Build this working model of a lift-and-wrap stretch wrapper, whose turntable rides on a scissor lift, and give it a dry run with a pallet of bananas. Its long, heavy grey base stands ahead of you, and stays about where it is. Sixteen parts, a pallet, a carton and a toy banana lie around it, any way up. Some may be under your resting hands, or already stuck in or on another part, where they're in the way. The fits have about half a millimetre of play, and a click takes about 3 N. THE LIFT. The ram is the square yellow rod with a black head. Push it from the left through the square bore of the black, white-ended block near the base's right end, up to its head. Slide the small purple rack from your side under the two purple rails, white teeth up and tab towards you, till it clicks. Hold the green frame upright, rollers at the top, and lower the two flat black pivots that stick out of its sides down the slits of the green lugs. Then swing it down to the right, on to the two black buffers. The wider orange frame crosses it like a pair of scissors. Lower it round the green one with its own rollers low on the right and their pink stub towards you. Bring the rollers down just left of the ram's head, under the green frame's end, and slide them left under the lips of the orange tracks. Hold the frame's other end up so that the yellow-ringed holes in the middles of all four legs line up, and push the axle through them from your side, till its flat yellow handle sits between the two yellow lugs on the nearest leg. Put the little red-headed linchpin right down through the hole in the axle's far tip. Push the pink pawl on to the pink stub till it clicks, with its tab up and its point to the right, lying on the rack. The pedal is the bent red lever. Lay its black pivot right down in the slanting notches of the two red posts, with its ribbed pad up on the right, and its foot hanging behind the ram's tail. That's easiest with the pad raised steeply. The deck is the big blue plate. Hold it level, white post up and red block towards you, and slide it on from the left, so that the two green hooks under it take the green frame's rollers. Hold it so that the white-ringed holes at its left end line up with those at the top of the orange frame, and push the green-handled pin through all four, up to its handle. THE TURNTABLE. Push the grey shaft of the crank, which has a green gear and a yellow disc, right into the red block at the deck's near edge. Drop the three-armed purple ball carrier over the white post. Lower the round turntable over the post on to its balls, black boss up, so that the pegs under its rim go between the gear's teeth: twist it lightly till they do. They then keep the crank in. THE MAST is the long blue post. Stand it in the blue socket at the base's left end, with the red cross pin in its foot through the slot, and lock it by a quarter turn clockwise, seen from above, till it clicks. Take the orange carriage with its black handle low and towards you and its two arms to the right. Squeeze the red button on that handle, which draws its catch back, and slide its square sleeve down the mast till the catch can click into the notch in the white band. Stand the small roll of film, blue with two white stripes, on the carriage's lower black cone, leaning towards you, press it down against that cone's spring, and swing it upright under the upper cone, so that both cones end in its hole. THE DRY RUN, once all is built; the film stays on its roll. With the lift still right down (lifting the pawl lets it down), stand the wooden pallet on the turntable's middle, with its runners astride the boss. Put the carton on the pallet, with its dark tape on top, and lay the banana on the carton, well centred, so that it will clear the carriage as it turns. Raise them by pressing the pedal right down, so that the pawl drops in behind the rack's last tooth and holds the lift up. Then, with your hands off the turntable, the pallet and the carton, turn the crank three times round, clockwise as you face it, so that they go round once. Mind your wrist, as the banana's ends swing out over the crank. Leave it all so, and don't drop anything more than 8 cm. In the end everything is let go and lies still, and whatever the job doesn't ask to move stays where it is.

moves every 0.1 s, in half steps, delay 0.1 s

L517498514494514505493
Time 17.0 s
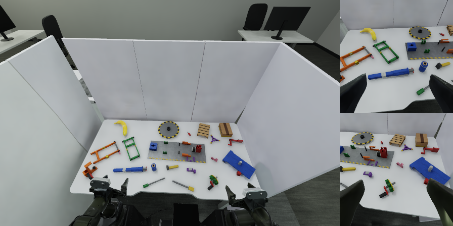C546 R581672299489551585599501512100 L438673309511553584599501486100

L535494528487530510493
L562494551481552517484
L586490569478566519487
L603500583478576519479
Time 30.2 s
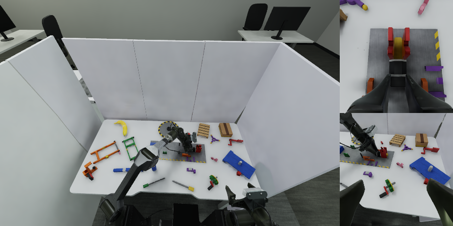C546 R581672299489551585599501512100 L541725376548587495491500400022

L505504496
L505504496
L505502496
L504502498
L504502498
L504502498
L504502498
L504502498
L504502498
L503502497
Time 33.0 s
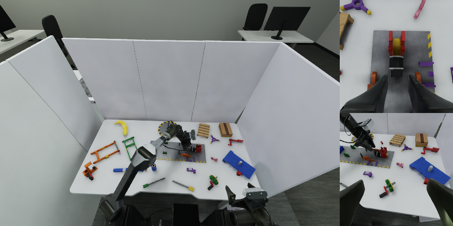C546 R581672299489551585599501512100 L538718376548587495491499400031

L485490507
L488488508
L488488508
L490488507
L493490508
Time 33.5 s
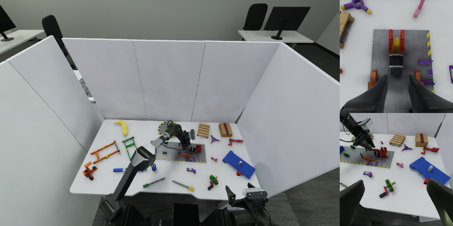C546 R581672299489551585599501512100 L537717376548587494491499400031

L496492506
L499496503
hold
hold
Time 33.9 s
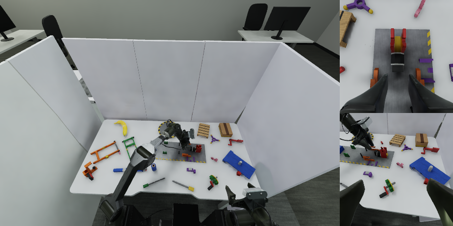C546 R581672299489551585599501512100 L536716377548587495491499400031

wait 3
R495500522485500507487 L476500520500484504500
R490502546470502516487 L450498540499468507500
R471512583452506519474 L410498564498444514500
R457520609443510519480 L381500586499426518500
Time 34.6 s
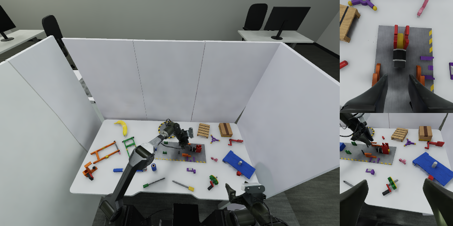C546 R580673305486563576599510510078 L531715380546589499503498400031

R438540615443510510473 L361498591501418517495
R420556610448512506482 L355496587502416514495
R415574595456512495477 L353492577505416511500
R412584583461510491485 L352488571509416509500
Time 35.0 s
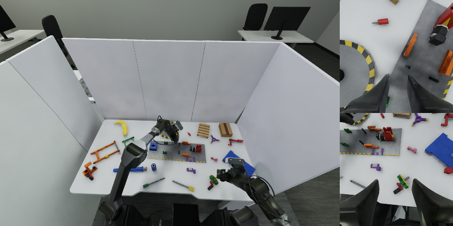C546 R568682322486585552599516501045 L508713394533593517546500411027

R408596563466508489485 L350484561512418508500
R405604551470506487492 L349482554513420505500
R409610532476504485500 L343486542514420502500
R415612520477504484500 L341490532513420501500
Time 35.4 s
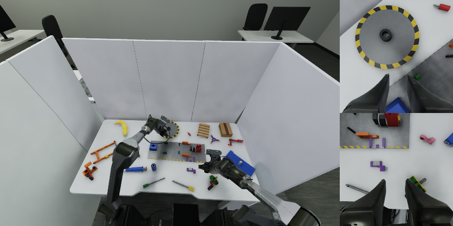C546 R553699331495594532600507495030 L483710402517593534580507440027

R435592512485502487500 L340500515513422501500
R452572506491502489500 L340508504513424501500
R473540503496500495500 L343518487513426499500
R486518504 L345524477512428497500
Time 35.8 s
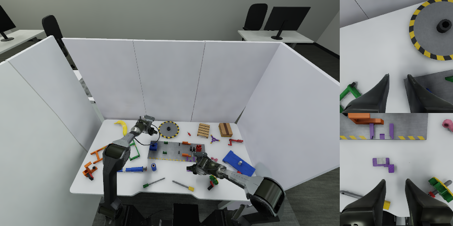C546 R545711331501597525600500493030 L460710403501591542596511475027

R495506504 L351528461513430494500
R497502503 L356528448514432492500
R497504503 L368530434515434489500
R499502503 L376532424516436486500
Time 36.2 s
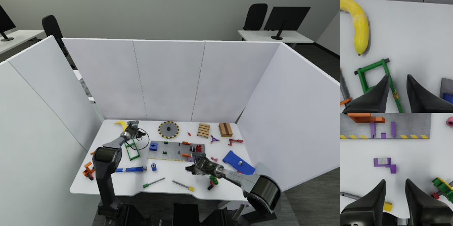C546 R544713332502597525600500493030 L435714395485589544598509516027

L408528432514448487500
L433522442512460488500
L466514469507478492500
L490508487506492495500
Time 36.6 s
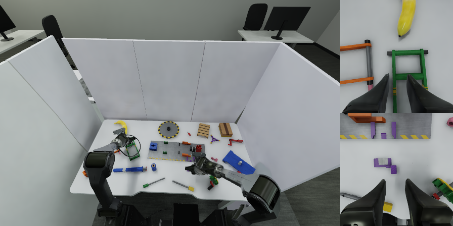C546 R543713332502597525600500493030 L419717384477587543590502544027

L499504498
L503504501
L503504501
L502504499
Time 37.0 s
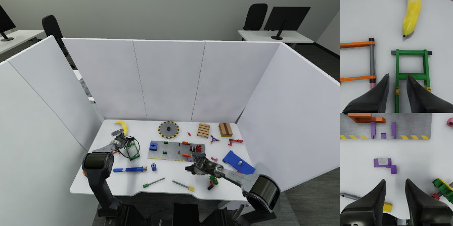C546 R543713332502597525600500493030 L418717383477587544588500547027

L502504499
L502504499
hold
hold
